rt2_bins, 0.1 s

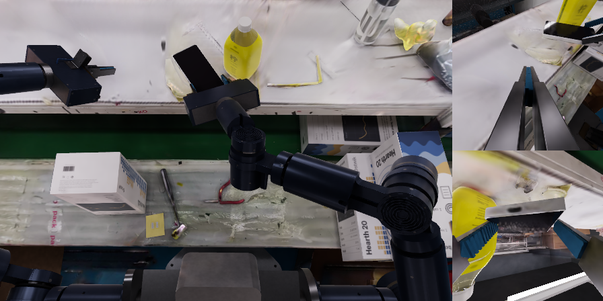R 536 39 538, 76 29 -58, -34 94 2, 79. L 544 282 582, 53 -53 -66, -70 -72 1, 0. Camera 74 -10 1261, 36 0 -93, 0 -100 0

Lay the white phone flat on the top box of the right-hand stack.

0 125 126 130 128 128 128 148 128 128 128 128 128 128 255
